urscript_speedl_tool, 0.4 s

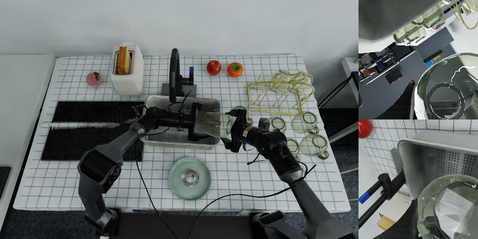R 156 707 301, -34 77 54, -16 52 -84, 84. L 102 731 326, 96 27 1, 14 -54 83, 87. Camera 937, -2 91 42, 100 2 0

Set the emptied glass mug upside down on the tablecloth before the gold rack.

speedl(in_tool([0.000, -0.001, 0.001, -0.01, 0.02, 0.00]), a=5) # right
rq_move(144) # right
speedl(in_tool([-0.001, 0.002, 0.000, 0.00, 0.00, 0.00]), a=5) # left
rq_move(124) # left
